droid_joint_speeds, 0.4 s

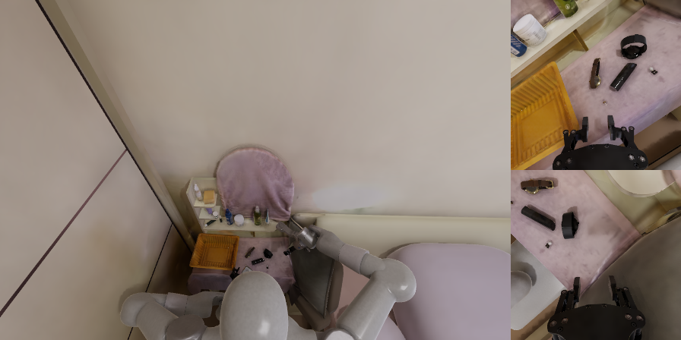R joints 100 46 -121 -98 93 46 3, 455 -149 146, 20 26 -94, 77 -63 -1, 43. L joints -43 52 104 -125 -58 15 67, 345 117 87, 80 -14 -59, -41 -84 -35, 30. Camera -48 -10 1288, 70 5 -71, 4 -100 -3

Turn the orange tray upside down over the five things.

[0.09, 0.22, -0.05, -0.12, -0.15, -0.05, 0.12, 0.38, 0.53, 0.00, -0.09, 0.18, 0.75, 0.78, 0.52, 0.57]
